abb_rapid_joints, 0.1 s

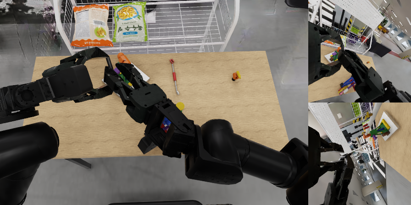R joints -32 -33 56 -130 107 -12 46, 470 104 337, 79 60 -13, -51 76 41, 28. L joints -16 30 -13 -142 -34 52 -81, 472 112 324, 58 -57 -59, -80 -24 -55, 59. Camera 157 10 846, 38 -2 -92, -3 -100 0
T_ROB_R: MoveAbsJ [-31.9,-33.0,56.5,-130.4,107.1,-12.1,45.8], vmax, fine, tool0;
T_ROB_R: g_MoveTo 28.0;
T_ROB_L: MoveAbsJ [-16.1,30.4,-13.0,-142.2,-34.3,51.9,-80.7], vmax, fine, tool0;
T_ROB_L: g_MoveTo 58.6;

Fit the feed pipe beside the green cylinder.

T_ROB_R: MoveAbsJ [-32.3,-32.1,56.6,-129.4,107.2,-12.2,45.7], vmax, fine, tool0;
T_ROB_R: g_MoveTo 0.0;
T_ROB_L: g_MoveTo 17.5;
